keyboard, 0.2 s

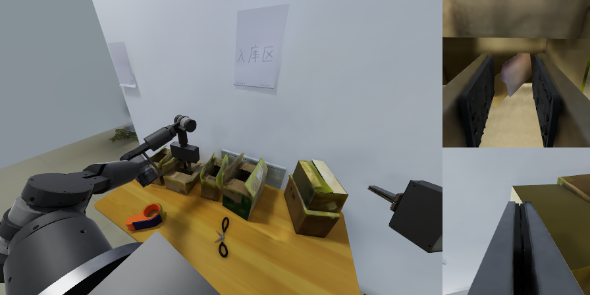R 525 378 338, -12 25 96, -4 97 -26, 0. L -199 562 659, 0 100 0, 92 0 -39, 22. Base. Head 36 32. Camera 680, 0 53 85, 100 0 0

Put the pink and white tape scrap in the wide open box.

L> f1 x5
